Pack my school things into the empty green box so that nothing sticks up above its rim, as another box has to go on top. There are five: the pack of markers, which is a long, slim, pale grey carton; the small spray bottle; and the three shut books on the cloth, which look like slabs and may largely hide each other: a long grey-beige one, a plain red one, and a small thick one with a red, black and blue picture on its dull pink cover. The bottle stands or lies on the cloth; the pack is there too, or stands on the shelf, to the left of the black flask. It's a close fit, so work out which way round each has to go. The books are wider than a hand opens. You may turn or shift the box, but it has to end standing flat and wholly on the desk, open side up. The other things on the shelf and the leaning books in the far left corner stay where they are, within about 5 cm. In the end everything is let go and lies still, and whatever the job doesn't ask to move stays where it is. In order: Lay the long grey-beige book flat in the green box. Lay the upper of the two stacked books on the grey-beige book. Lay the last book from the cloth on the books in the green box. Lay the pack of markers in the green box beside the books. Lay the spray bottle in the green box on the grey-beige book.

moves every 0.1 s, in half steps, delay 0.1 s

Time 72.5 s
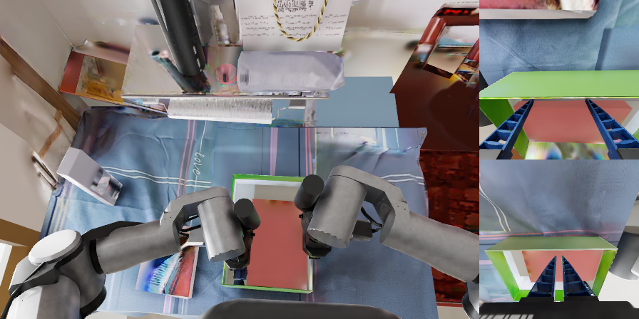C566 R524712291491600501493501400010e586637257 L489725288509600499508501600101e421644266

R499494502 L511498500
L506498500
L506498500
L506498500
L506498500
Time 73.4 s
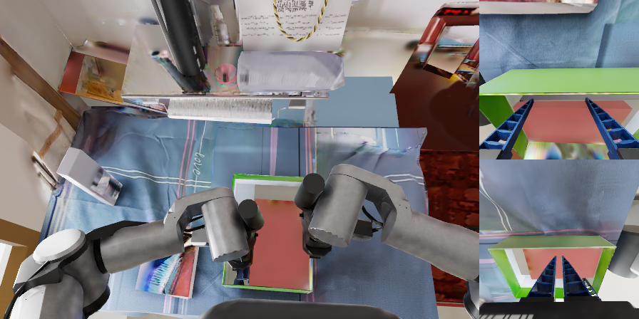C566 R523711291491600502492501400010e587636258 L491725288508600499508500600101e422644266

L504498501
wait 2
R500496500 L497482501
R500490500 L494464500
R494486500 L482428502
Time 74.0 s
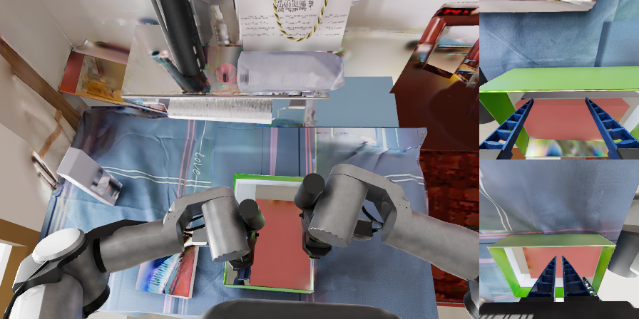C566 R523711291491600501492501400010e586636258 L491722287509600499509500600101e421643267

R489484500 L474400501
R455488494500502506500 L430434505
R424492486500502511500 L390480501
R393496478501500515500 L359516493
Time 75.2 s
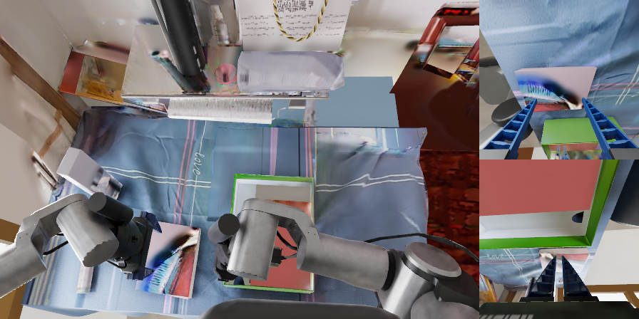C566 R470713281467594505489501401010e557648258 L431717286512599500512498599087e381619242

R478540490 L435512490
R493522497 L468506494
R497508497 L479504494
L489502494
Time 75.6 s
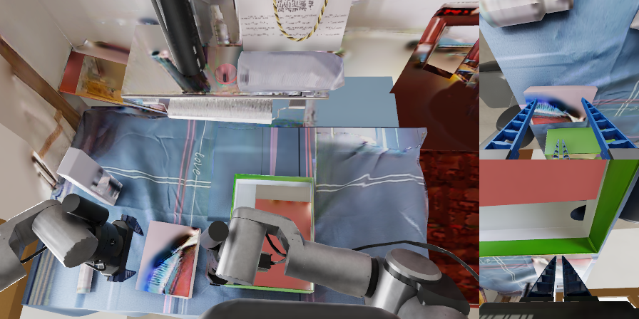C566 R466720280466594504489500401010e552650256 L421719285511599500510499599086e379616239

L489502494
L489502496
L489502496
L493500495
L495500496
hold
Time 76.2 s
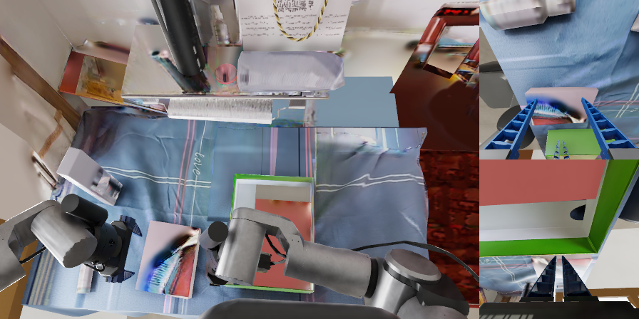C566 R465720280466594504489500401010e552651256 L420719285510599500510499599086e379616239

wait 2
R502506501 L497510501
R502510501 L494520504
R500520500 L497540503
R499528502 L499554502
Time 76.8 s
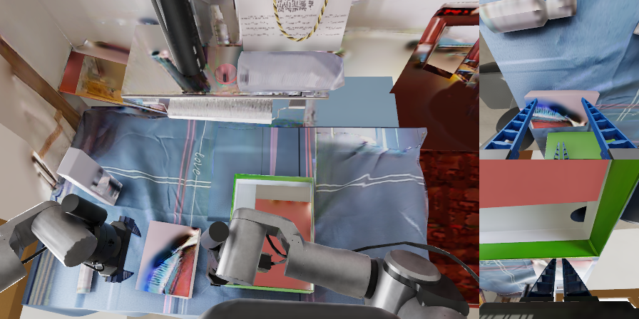C566 R466722280466594504489500401010e552651256 L419722285510600500510499600086e380617239

R500534500e499496504 L511546498
R502534501e498496506 L523530496
R503530503 L537514497
R503528503 L550504498
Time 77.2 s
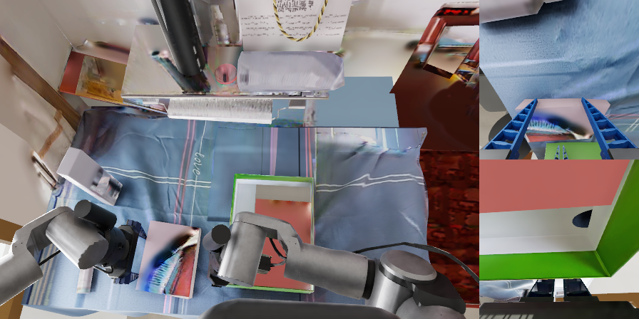C566 R466728280466594504489500401010e551651256 L421730285509600499510500600086e382624239

R500516500 L559500497
R501506498 L555500495
R496498500 L539498498500504496500
R492496499e501488513 L530498499500504496500
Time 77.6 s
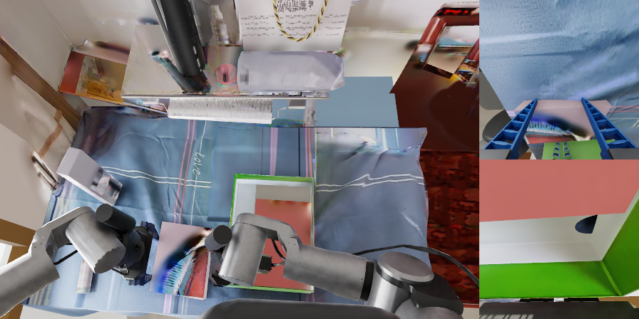C566 R466731280467594504489500401010e551651255 L429730284509600499510500600086e384627241

R489492500501500503500e502488516 L523498500500500496500
R485490501502498505500 L528498500500500494500
R478488500502500507500 L532498499501500492500
R475486499501500509500 L537498499502500490500
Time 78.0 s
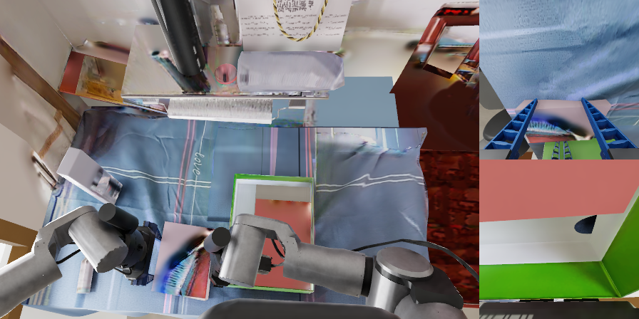C566 R466731280467594504488500401010e551650257 L430730284509600499510500599086e384627241

R470484499501498509500 L541496499502500490500
R468482499502498511500e496490511 L545496500501502487500
R468482499500500511500e496490509 L545496500501502487500
R468482499501498509500 L543496499500500489500e506514496
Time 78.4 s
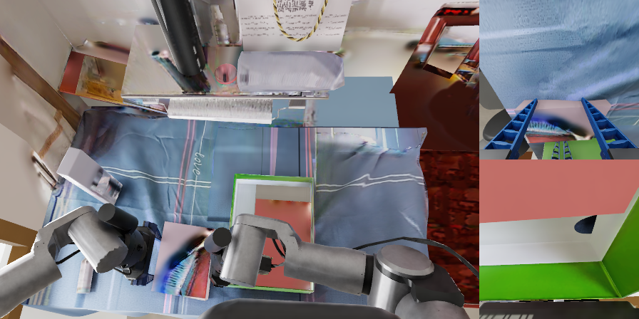C566 R466732280467594504488500401011e551649258 L430730284510600499510500599086e384628241

R468482499501498509500 L543496499502500490500
R468482499503498510500 L543496499502500490500
R468482499503498510500 L543496499502502490500
R469482497501498509500 L543496499501502487500
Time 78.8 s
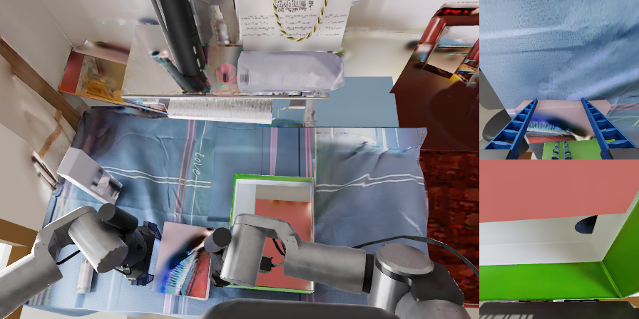C566 R466732280467594504488500401011e551649258 L430730284509600499510500599086e385628241

R469482497501498509500 L543496499501502487500
R469482497501498509500 L543496499502502490500
R469482497501498509500 L544496497502500490500
R469482497501498509500 L544496497500500489500
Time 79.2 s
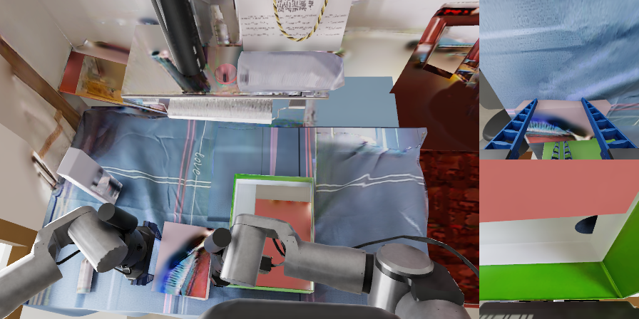C566 R466732280467594504488500401011e551649258 L430730284509600499510500599086e385628240

R469482497501498509500 L544496497500502489500
R469482497501500509500 L544496497500502489500
R471470498501500509500 L546482498500502489500
R473458498501498509500 L546470498500502489500
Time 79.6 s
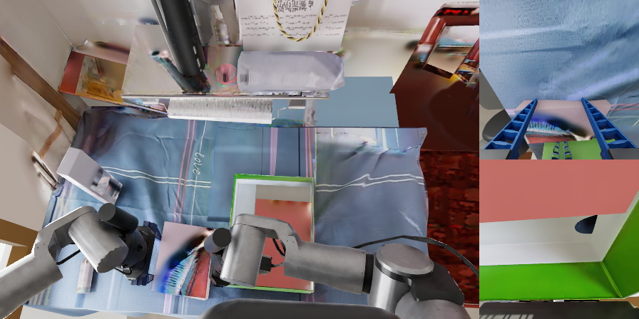C566 R466731280467594504488500401011e551649258 L430730284509600499510500599086e384628241

R472426500502498511500 L545442500502502490500
R473400505502498511500 L542420501502502490500
R479392505502496511500 L547410505502502490500
R485392507503498510500 L552408505502502490500
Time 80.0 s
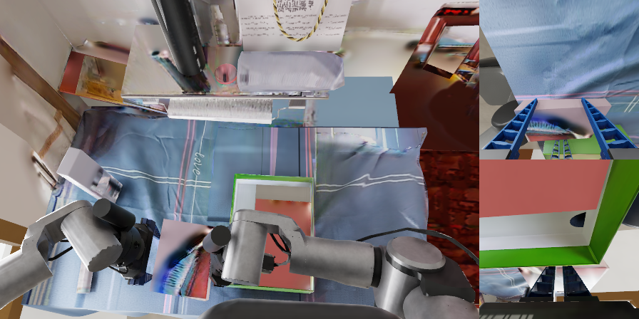C566 R468721280468595503488499401011e555646261 L432719283510599498510501600086e382623241

R503408508502498507500 L570424507502502490500
R522424510502496505500 L588440510504502491500
R552450515502496501500 L619464513504504491500
R570468518501496496500 L637480516504504491500
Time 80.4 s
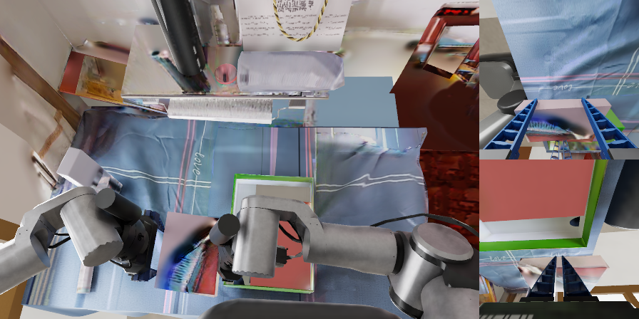C566 R477708281471596503489500401010e562641265 L441707285509600499509501600086e384621246

R581480518500498494500 L651488515502504490500e578578564
R581480518500498494500 L651490515502504490500e592572563
R583482519501496496500 L653490515502504490500
R582484521501496496500e559486480 L651490515502504490500
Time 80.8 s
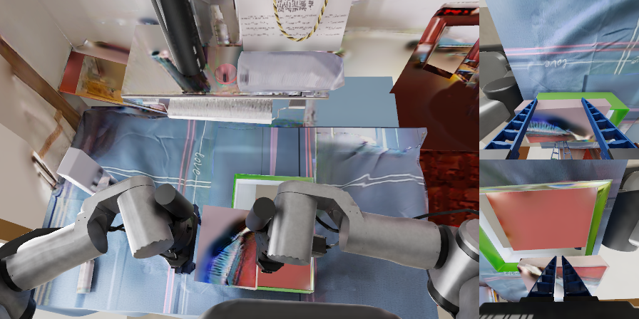C566 R500707285482598502490500401010e575636264 L464706288509600499508501600086e398633258

R573484517501498496500e548490480 L642488514502504490500
R561486515501498498500 L631488511501504492500
R532486512 L602488507501504492500
R507486509500498504500 L578488504504504491500
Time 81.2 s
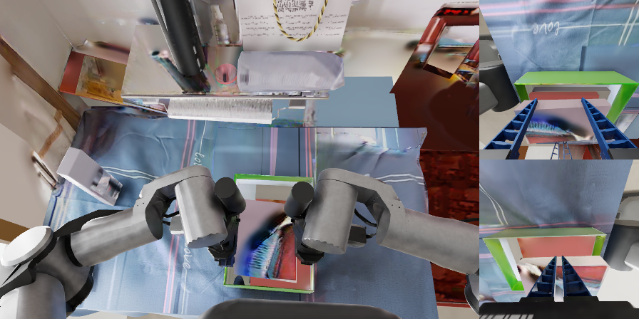C566 R520707288491600501491500400010e586633261 L485706291508600499508501600086e416639267

R483484504502498507500 L552490498502502490500
R471484504503498510500 L540490496502502490500
R464484504502498511500 L535488498502502490500e505494508
R465484502502498511500 L535488498502504490500e505492508
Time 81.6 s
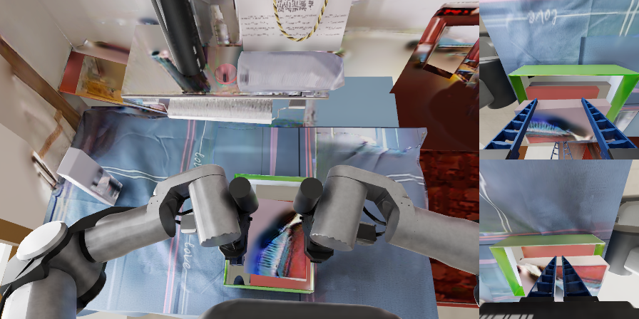C566 R524707288493600500491500400010e588631260 L488706291508600499508500600086e420640269

R465484502502498511500 L535488498502504490500
R465486502502498511500 L534490496502502490500
R464486504502496511500 L534490496500502489500
R464486504502496511500 L533488498500504489500
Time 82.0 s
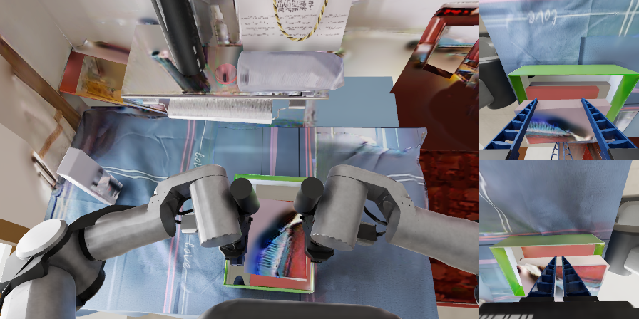C566 R524707288493600500491500400010e588631260 L488706291508600499508500600086e420639270

R464486504502498511500 L533488498502504490500
R464486504503498510500 L535488498502502490500
R464486504503498510500 L535488498502502490500
R464498504502498511500 L535500498502504490500
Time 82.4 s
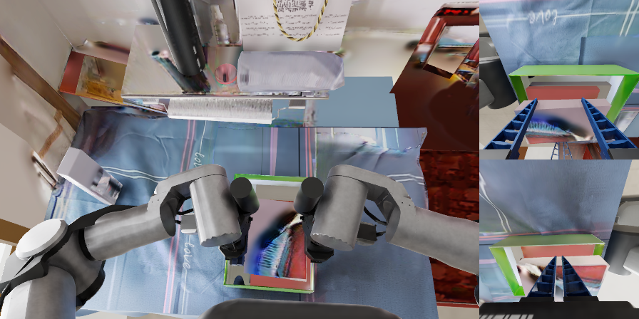C566 R524707288493600500491499400010e588631260 L488706291508600499508500600086e420639270

R464510504502498511500 L535512498502504490500
R463532501502498511500 L536534496500502489500
R463548501503498510500 L536550495500502489500
R465540497501498509500 L535542492500502489500
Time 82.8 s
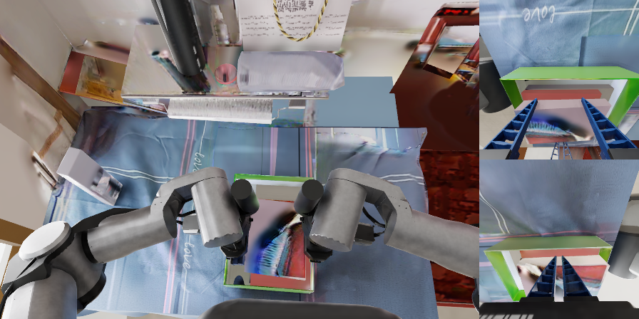C566 R524713289493600501490500400010e588633259 L488712292508600499507500600086e420640269

R467526496501498509500 L533528493501504492500
R481510499500498506500 L520512497502502494500
R493500497499498502500 L507502498501502498500
R494478498 L506498500
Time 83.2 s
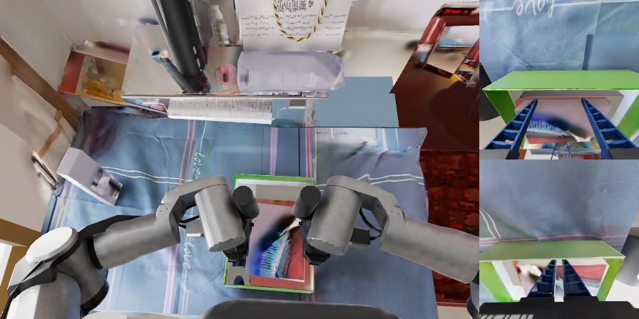C566 R524719289493600501491500400010e587636258 L488719292508600500508500600086e421643267

R498460499 L504498501501500498500
R498458506 L515498501
R500462506e503494503 L526498499
R499478504e500500500 L532498499
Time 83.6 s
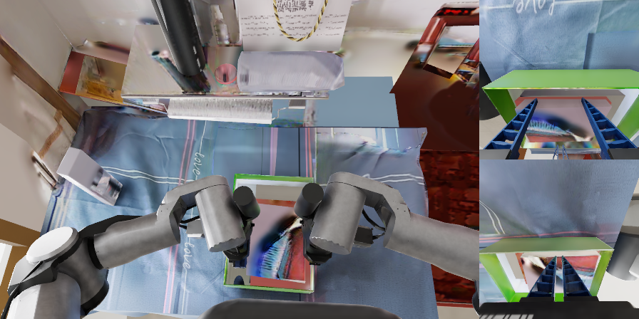C566 R524713288492600501491500400010e588634258 L490719291508600499507500600086e422643267

R497492503 L530498499
L519498501
L515496501
L511496500
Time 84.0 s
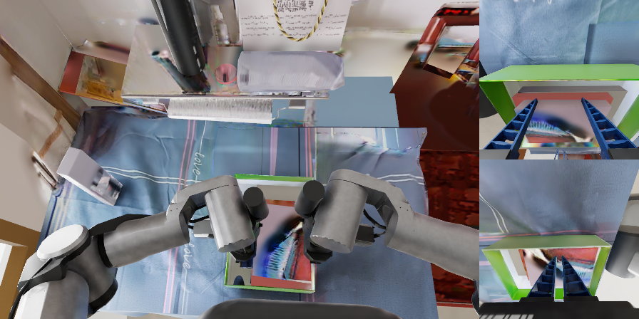C566 R524711289492600501491500400010e588634258 L492719291508600500507500600086e425643268

L511496500
L511496500
L511496500
L511498500
L507498498
L506498500
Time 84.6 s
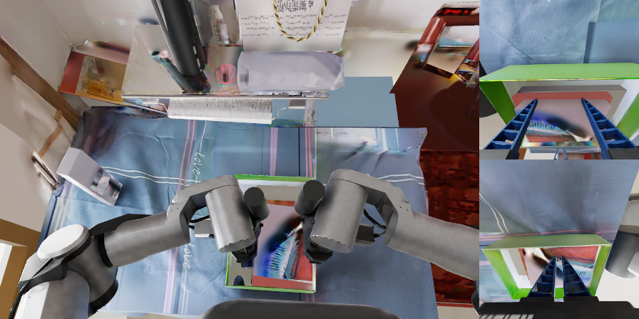C566 R524711289491600501491500400010e588634258 L493719291508600500507500600085e425643268

L504498500
L504498500
R503488499 L502484501
R504476500 L497470501
R529470507501500503520 L477448510511508498500
R553470512502500507520 L456434520522514498500
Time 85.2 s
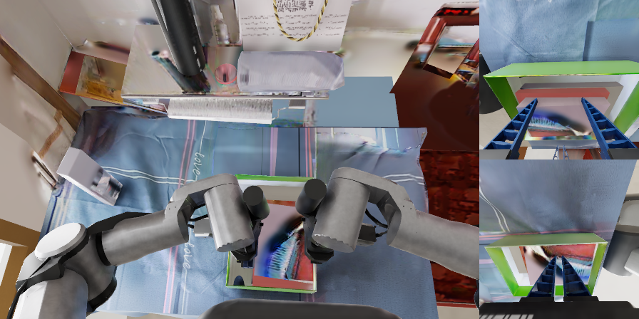C566 R525708288491600501492500400015e590632258 L493714291510600501509498600085e422642268

R574474513501502509534 L416464534541524499494
R581478512500502511525 L385500544556534500494
R585478513502502511536 L365518530557534513493
R585478513502502511525 L365514523557532519495
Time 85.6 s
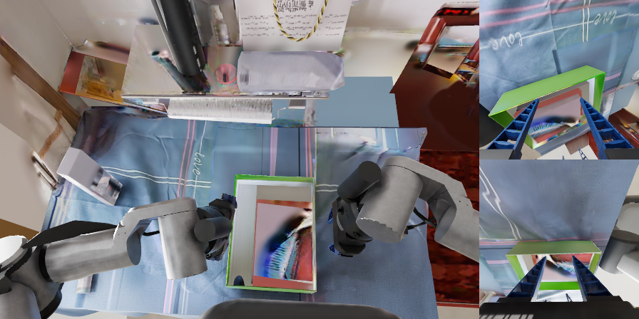C566 R538702291483598501493500400058e602625251 L477707300515594532528465589079e403635260

R577480510501502509530 L369512519552532526493
R571484510500504506519e531478458 L361514516551530534495e429472405
R551490507500504504516e520490471 L365512513549530540494e446478405
R533494504501504503507 L359516506547526546500
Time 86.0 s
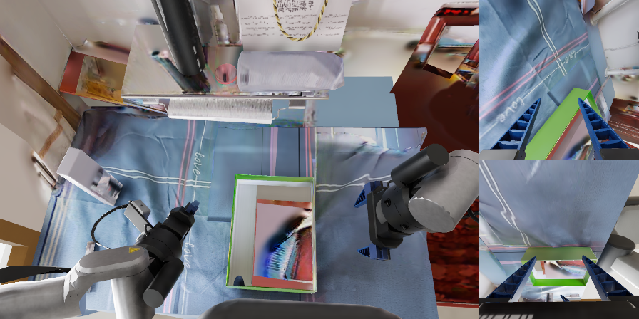C566 R552698293476597502493500400095e610619242 L452708307511575565556441558071e386628243

R515498501 L360512507545526549494
R508500501 L362512503545528551495
L361504505542530552500
L359502500540530554500
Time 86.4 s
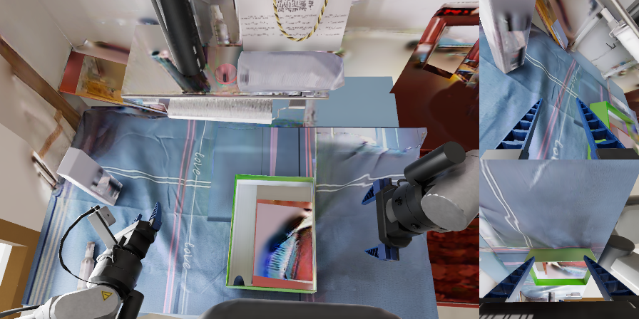C566 R555697293475597503492501400100e611618240 L426708310507550587584450522064e380625229

L363490499540534552500e492492459
L367484494538536553500e497498469
L378474488532536546500
L398464487524536537500
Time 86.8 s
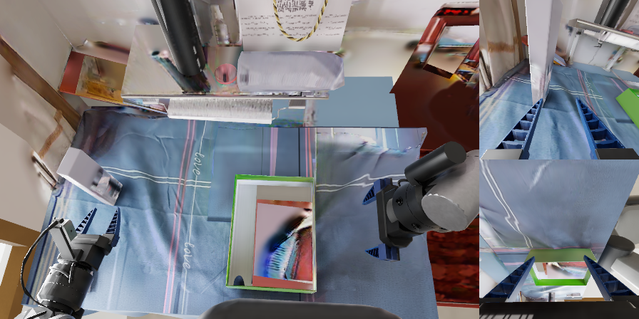C566 R555698293475597503492501400100e611618240 L400705310517527595597481488064e378623223

L429470490515526527500
L456478496508516518500
L484488498503508508500
L491492501
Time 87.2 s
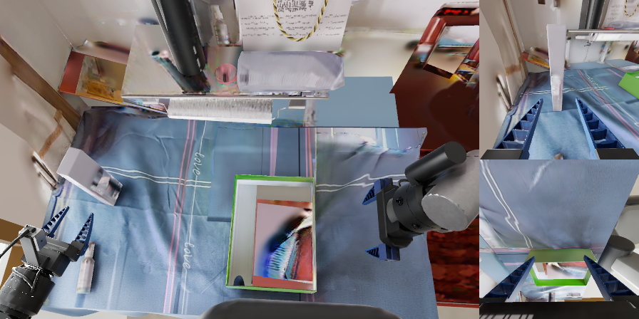C566 R555698293475597503492501400100e611618240 L388700309529521593596498471064e378622224

L498496499
L498496499
L498496499
L496496499
hold
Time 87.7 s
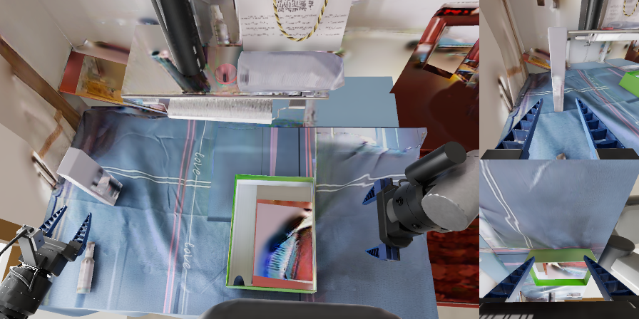C566 R555698293475597503492501400100e611618240 L388700309529521593595499470064e378621225

hold
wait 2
L503502510
L506504519
L512506541
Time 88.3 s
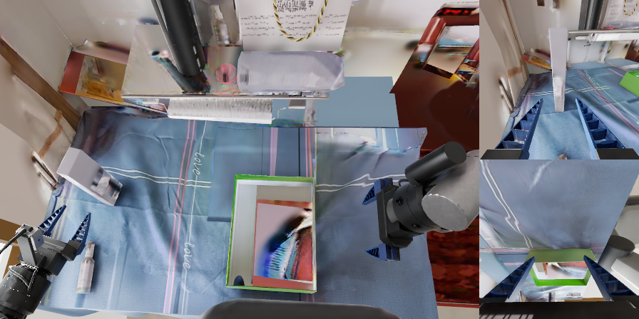C566 R555698293475597503492501400100e611618240 L387699309529521593595500470064e378621225

L517508556
L521506562
L520506559
L515504544
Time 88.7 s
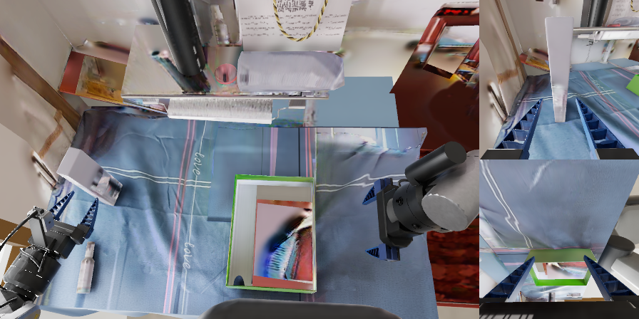C566 R555698293475597503492501400100e611618240 L390701320529522593595500470064e380625229

L510502530
L505504515502502501460
L504502506502502501460
L504500501500500500460
